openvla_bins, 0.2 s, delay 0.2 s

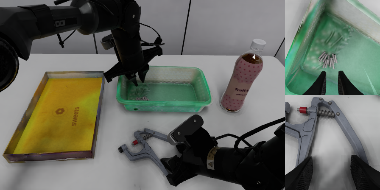R 76 148 472, -47 18 87, 75 -44 49, 50. L -13 -46 558, 14 52 84, 87 -48 15, 14. Camera 445, 1 -73 -68

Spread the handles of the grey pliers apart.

129 123 122 128 128 128 126 126 128 124 128 127 128 38
